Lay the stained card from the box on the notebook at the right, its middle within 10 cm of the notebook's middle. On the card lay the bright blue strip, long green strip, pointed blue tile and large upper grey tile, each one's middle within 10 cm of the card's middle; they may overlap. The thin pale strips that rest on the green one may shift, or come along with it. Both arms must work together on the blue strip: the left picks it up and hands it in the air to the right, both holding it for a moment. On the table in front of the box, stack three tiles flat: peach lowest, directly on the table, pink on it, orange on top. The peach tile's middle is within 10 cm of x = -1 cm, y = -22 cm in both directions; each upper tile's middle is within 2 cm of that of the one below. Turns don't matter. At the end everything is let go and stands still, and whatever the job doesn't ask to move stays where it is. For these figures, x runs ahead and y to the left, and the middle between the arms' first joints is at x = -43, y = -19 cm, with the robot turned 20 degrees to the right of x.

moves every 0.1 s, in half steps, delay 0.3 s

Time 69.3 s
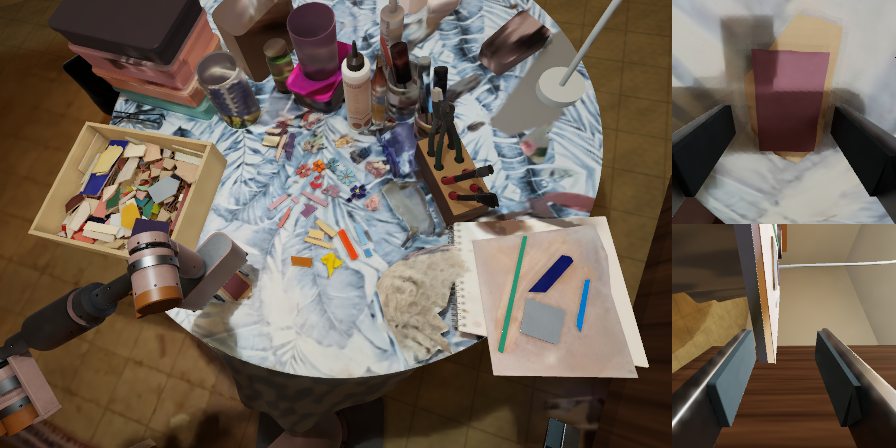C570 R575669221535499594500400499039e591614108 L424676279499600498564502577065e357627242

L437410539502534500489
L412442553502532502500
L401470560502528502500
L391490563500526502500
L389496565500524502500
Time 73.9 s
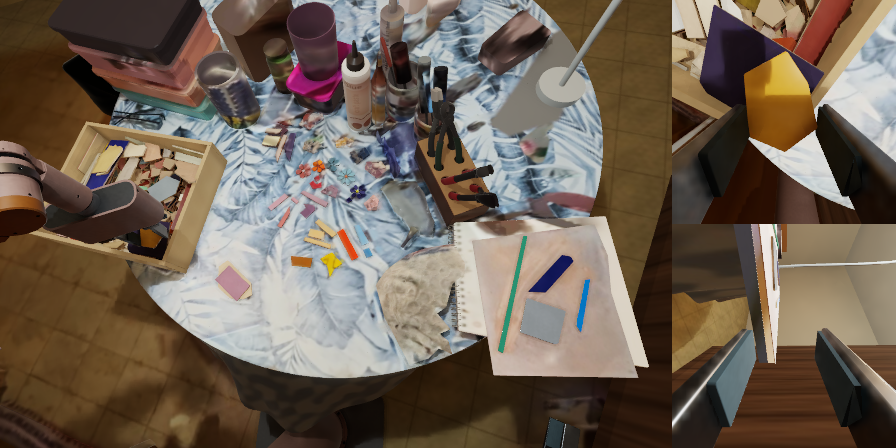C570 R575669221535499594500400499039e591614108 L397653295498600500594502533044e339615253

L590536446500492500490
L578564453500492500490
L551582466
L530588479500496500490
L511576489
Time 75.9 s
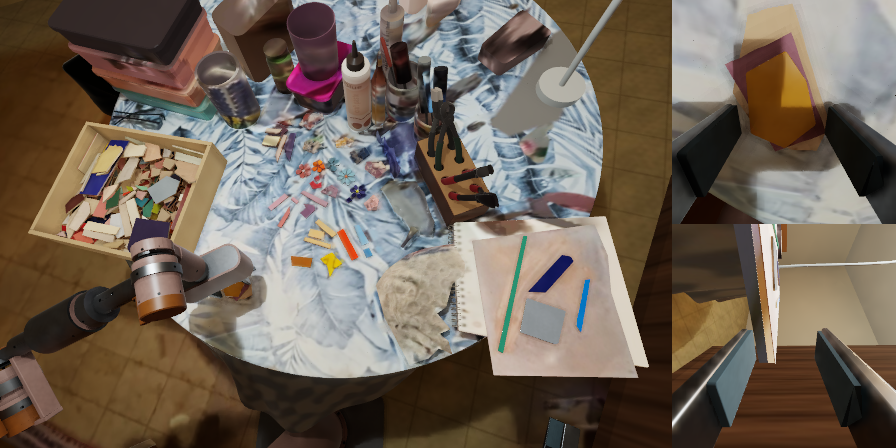C570 R575669221535499594500400499039e591614108 L424677278497600499590503543057e359628241

L490402481
L491412483
L495450490
L500486498
hold
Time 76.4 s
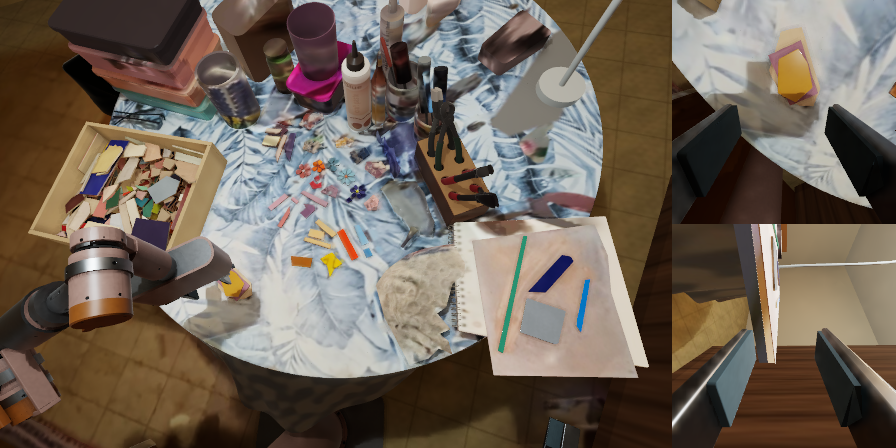C570 R575669221535499594500400499039e591614108 L422654274497600500590503544057e362624244

hold
hold
hold
hold
hold
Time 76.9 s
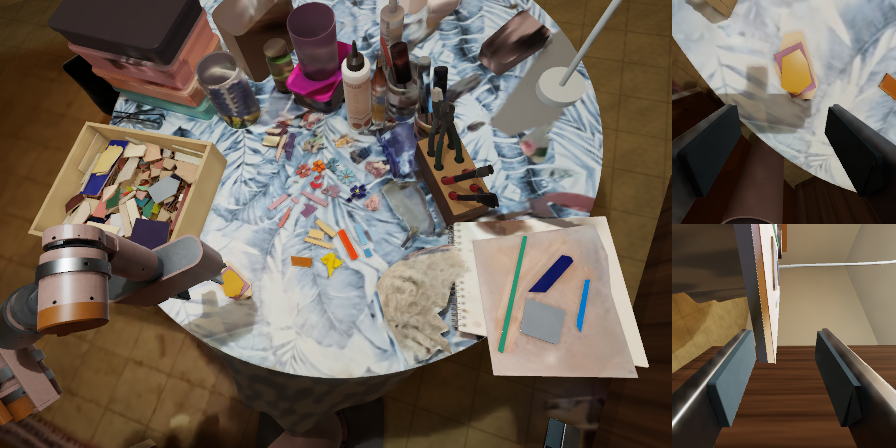C570 R575669221535499594500400499039e591614108 L422652274497600500590502543057e363623245

hold
hold
hold
hold
hold
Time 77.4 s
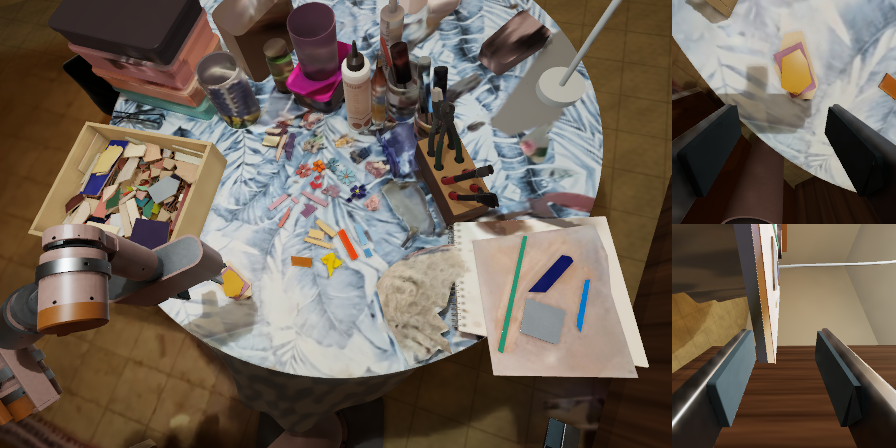C570 R575669221535499594500400499039e591614108 L422652274497600500590502543057e363623245

hold
hold
hold
hold
hold
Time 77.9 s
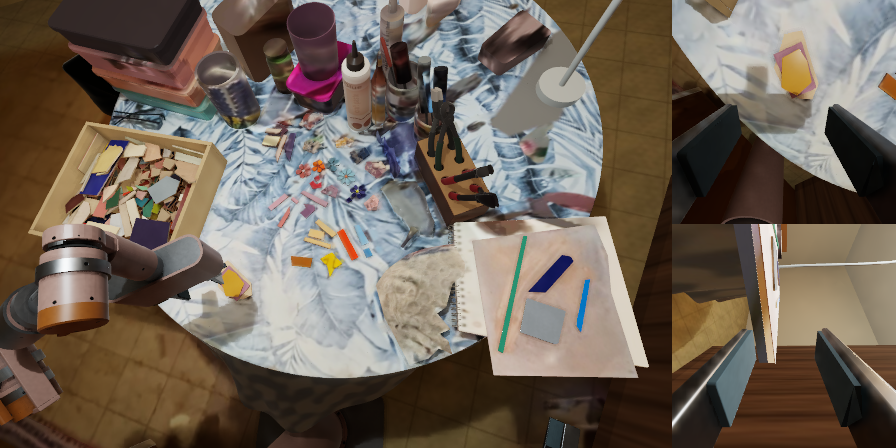C570 R575669221535499594500400499039e591614108 L422652274497600500590502543057e363623245

done
